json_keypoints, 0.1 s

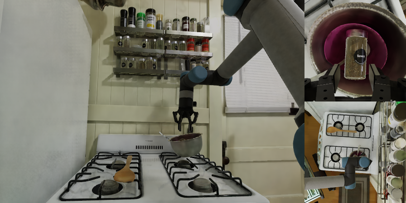R 635 24 162, -10 12 -99, -73 -68 -1, 39. Camera -52 502 229, 92 -39 8, -39 -92 2
{"arm": {"points": [646.9, 9.2, 280.2, 656.2, 44.3, 162.1, 612.9, 3.8, 161.5]}}

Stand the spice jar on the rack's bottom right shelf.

{"arm": {"points": [657.1, 2.3, 275.4, 660.0, 41.8, 158.2, 615.4, 0.9, 158.9]}}
